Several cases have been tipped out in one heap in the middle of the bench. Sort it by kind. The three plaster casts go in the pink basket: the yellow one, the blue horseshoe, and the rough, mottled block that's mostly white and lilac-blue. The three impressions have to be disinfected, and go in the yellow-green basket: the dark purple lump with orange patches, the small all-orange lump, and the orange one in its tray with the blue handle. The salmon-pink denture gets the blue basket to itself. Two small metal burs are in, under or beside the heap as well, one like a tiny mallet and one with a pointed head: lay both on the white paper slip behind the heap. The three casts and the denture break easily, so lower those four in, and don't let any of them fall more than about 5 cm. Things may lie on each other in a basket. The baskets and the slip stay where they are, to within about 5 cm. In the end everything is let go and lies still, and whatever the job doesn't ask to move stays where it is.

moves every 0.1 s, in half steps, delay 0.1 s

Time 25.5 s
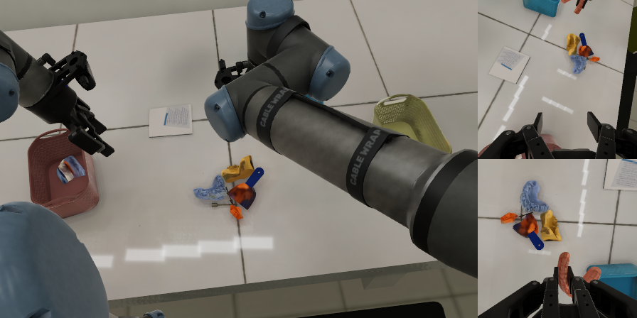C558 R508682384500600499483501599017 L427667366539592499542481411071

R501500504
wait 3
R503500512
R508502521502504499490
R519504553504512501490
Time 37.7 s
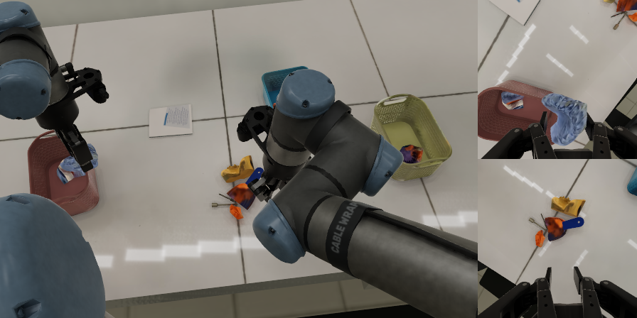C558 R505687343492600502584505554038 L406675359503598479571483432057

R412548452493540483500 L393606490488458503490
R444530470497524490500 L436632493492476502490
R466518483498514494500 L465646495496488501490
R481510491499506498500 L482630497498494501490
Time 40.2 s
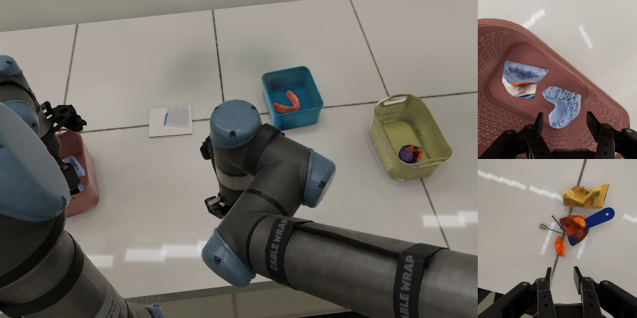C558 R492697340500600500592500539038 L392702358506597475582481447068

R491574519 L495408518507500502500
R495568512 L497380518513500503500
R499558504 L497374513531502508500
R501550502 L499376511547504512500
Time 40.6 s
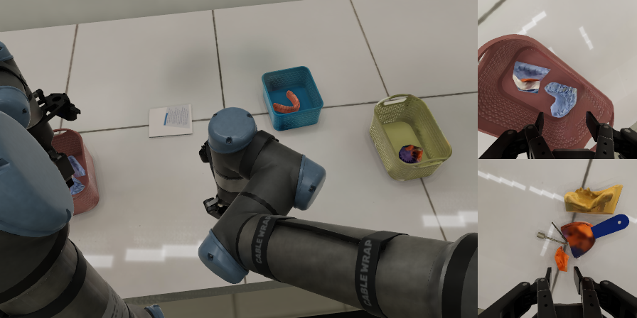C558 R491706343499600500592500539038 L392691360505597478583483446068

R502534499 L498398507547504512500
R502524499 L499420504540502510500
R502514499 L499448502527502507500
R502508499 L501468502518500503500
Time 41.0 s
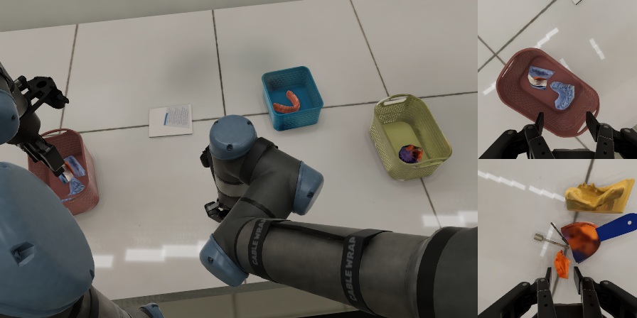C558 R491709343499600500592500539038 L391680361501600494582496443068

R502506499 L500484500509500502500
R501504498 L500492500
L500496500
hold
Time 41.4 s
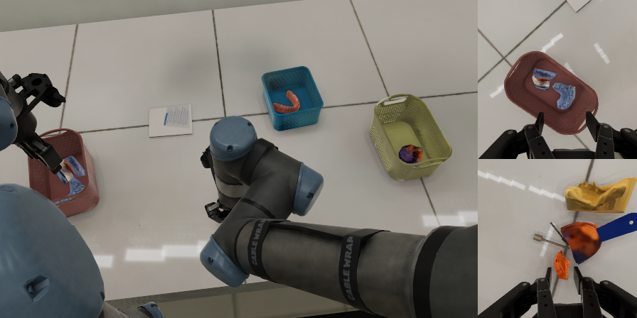C558 R491710343500600500592500539038 L391677361500600499582500443068

hold
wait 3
R498498501499500498462 L511496501499502498500
R499498502499500498462 L522494504501504496500
R501498502499500498462 L557484509502512485500
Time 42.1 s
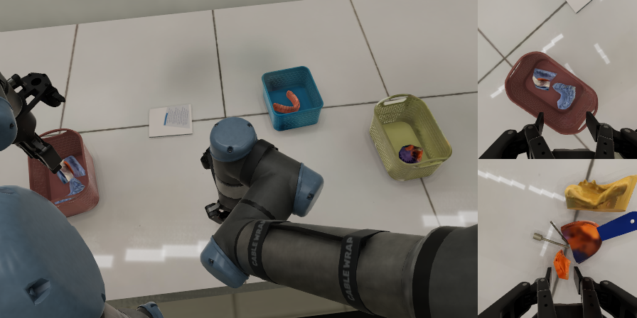C558 R491710342500600500592500539038 L392677361501600500582499443068

L587474513504518476500
R501490502500500500475 L630462518505532457500
R500484500500500500479 L662450523507542442500
R500464500501500502479 L669448523508544440500
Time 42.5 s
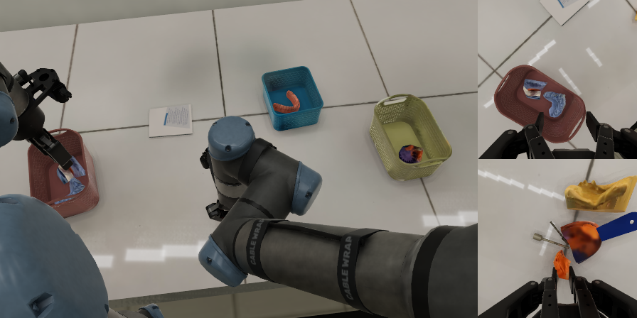C558 R491710342501600500592499539021 L403674363513599501576491436068

R500446500501500502479 L666448522508542442500
R503416503 L634458518506532455500
R508392506501496502490 L604466514503522468500
R541382520500480500490 L567478510503514481500
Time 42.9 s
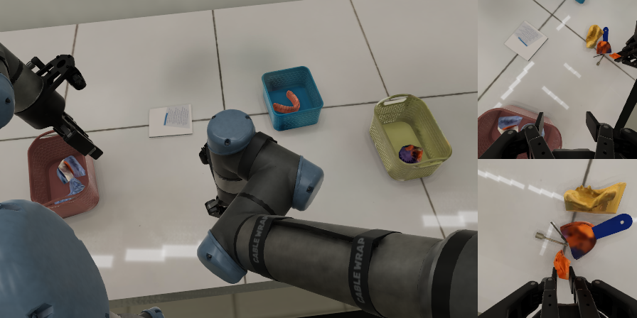C558 R491703343500600500592500539021 L422668365535594500561477424068

R571380532500464500490 L541486505501508489500
R607396549500448500490 L521494502501504496500
R633412560501436502490 L511498501
R636430562501436502490 L506498500
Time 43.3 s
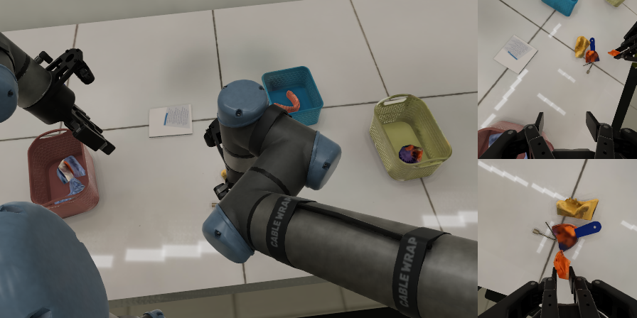C558 R500689347501600500585500553021 L426667366539592499557475422068

R631444559501442502490
R607458547501456502490
R583470537500468500490
R555480524500480500490
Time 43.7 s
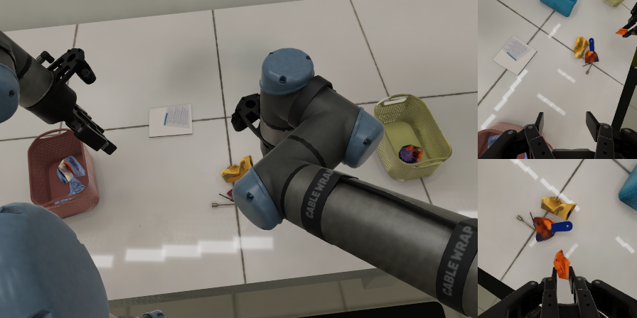C558 R515683354500600500571500570021 L427667366539592499557475422068

R533488514500490500490
R517492508
R507496504
R505496503
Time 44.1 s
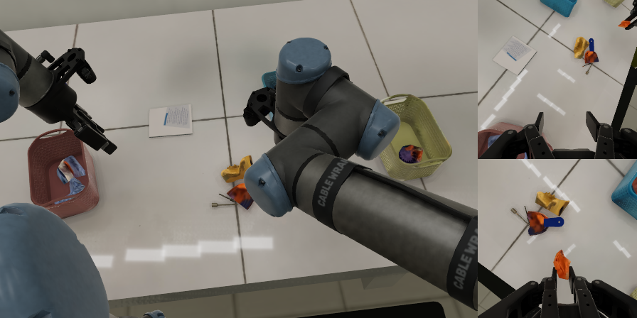C558 R519682355501600499568500573021 L427667366539592499557475422068

R502498501
hold
hold
hold
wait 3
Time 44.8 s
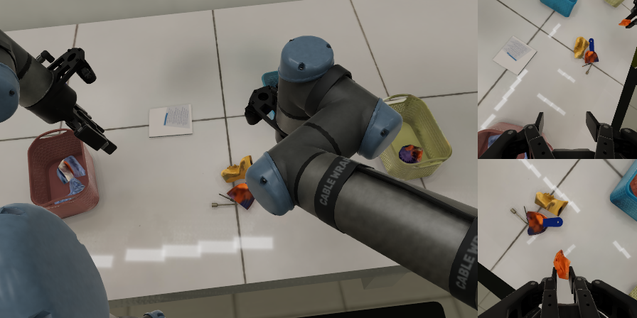C558 R519682356500600500568500574021 L427667366539592499557475422068

hold
R510500506 L511506503500506500520
R522498512500498500490 L523510506502512501520
R556496536504496499490 L553524512507534504520
R586494555506494498490 L580536519512556505520
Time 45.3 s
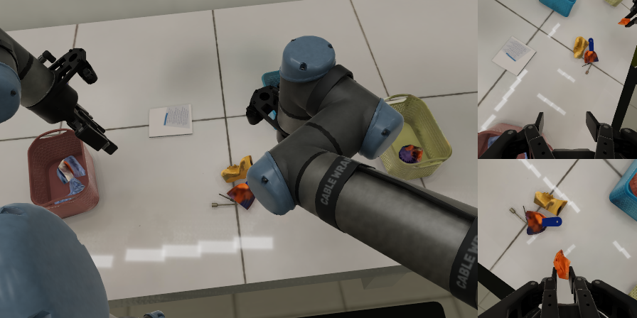C558 R521682356500600500568500574021 L428667366538592498555476420077

R627490583509490495490 L608548524517586510510
R660486603510488493490 L626558527522608512500
R682486617512484492490 L633560529525626514500
R697484623514482490490 L635560529527636515500
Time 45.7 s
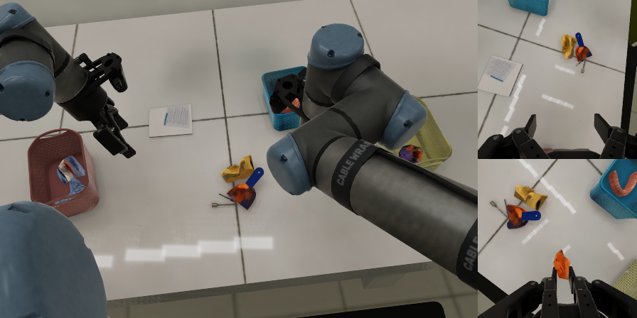C558 R536681366502600504564496576021 L441673369533594492523484404088

R704484627516480489490 L633560529528642517500
R709484630518478489490 L630558528530644517500
R711486630518478489490 L631558530530646517500
R712486632518480489490 L631558530530646517500
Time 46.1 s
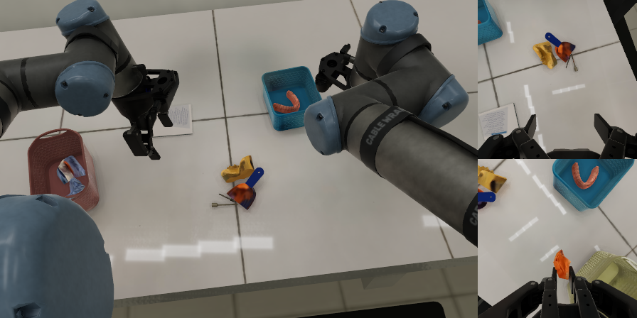C558 R561679382505599511557488581021 L457680372520597488466496406088

R699506623514482492490 L635560531530646517500
R684524615512486492490 L640562531530646517500
R641572587509490495490 L642562531527634515500
R603614563505492496490 L640560531525622514500
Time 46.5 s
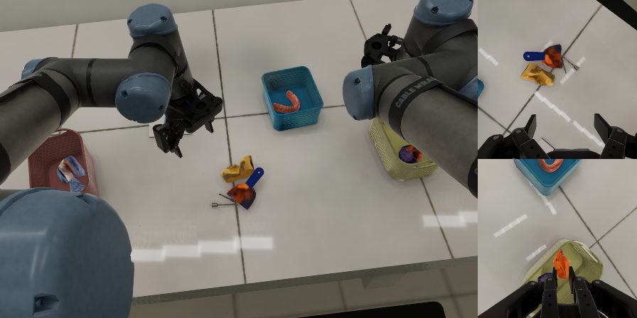C558 R583680396508598517551481584021 L473687376507599492418501442088

R563644538503496497490 L618550527520592511500
R535660519 L595540521515568508500
R517644508 L564528513508542506500
R509620502 L540518508505524503500
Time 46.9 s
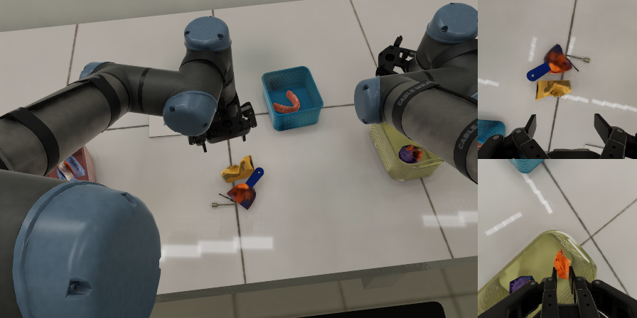C558 R590694401508598519549480585021 L485692379501600498403501474088

R504592501 L522510504502514501500
R504570499 L511506503501506502500
R502546499 L507504502
R502528499 L504502501
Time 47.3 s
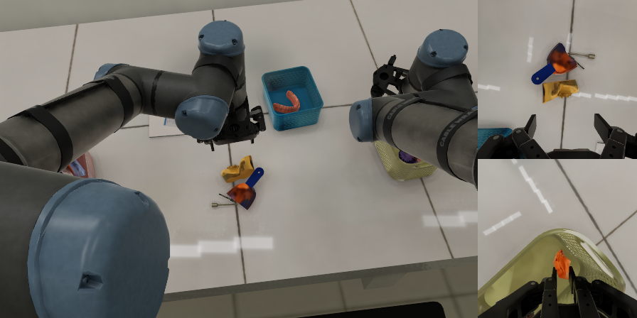C558 R591707401508598519549479585021 L488694380500600500402500481088

R502516499
R502510499
R502506499
R502504499
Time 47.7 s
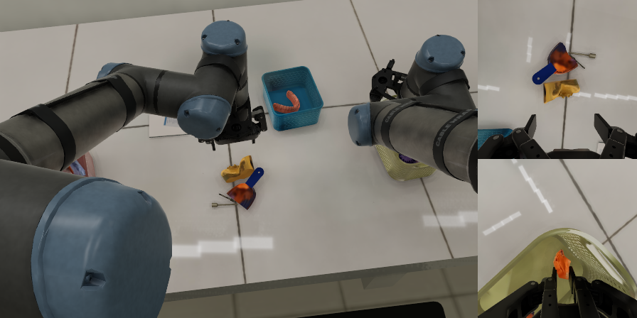C558 R591709401508598519549479585021 L489694380499600500402499482088

hold
hold
hold
hold
R500498500500500500514 L501504489
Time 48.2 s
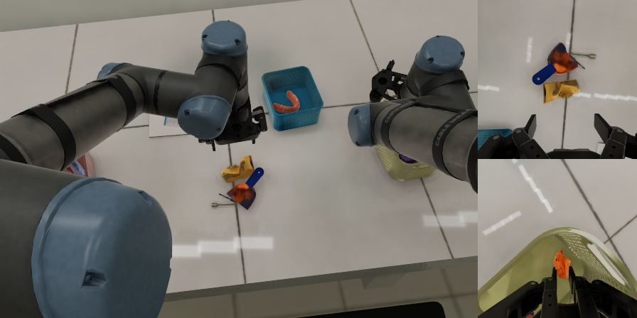C558 R591709401509598519549480585021 L489694380499600500402499482088

R500498500500500500511 L504508478
R499490498500500500511 L507530465
R497482497500500500511 L510550456
R496456493500500500508 L508574462
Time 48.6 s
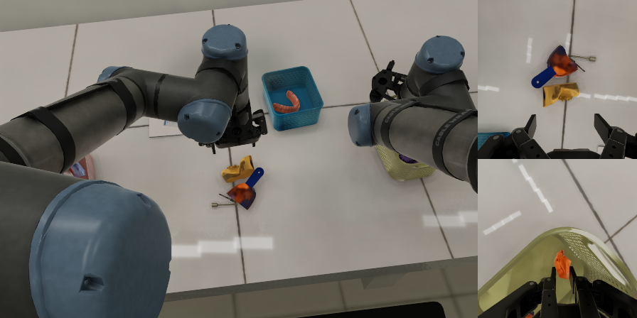C558 R591709400509598518549480585032 L489696377499600499402499481088

R493430490 L507592473
R493392490499500502500 L503592482
R492358492495500504500 L504584491
R494348493480500510500 L503570495
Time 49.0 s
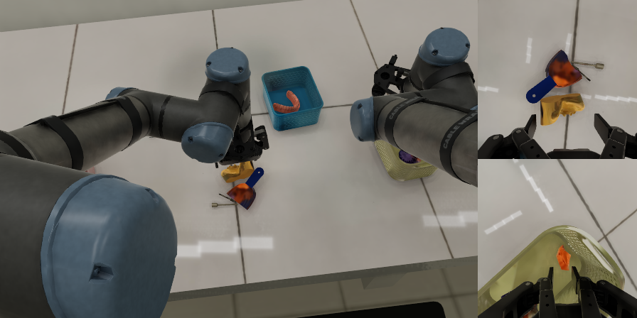C558 R591700399509598518549481585031 L490706374499600500402499481088

R495346495465500516500 L501558498
R497370497465500516500 L501540498
R497396497469500515500 L501526498
R497428497480500512500 L501516498
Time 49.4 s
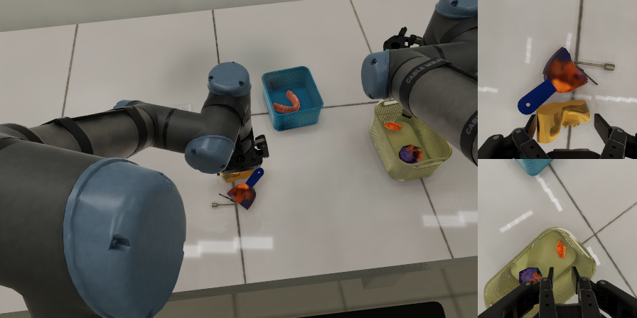C558 R590683399503600505550494586031 L490713374499600500402499481088

R498458499488500508500 L501508498
R498478499495500504500 L500504500
R498490501
R498494501
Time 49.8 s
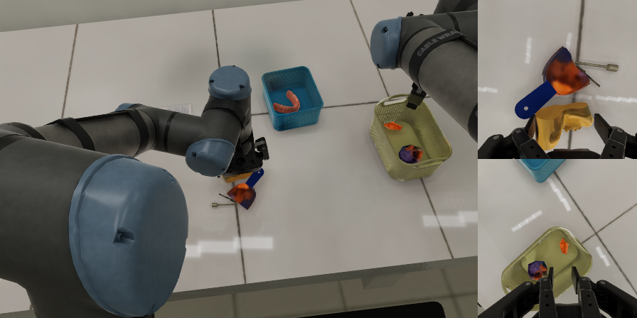C558 R590678398500600500550500587031 L490714373499600500402499482088

hold
hold
hold
hold
L500498500499500498460
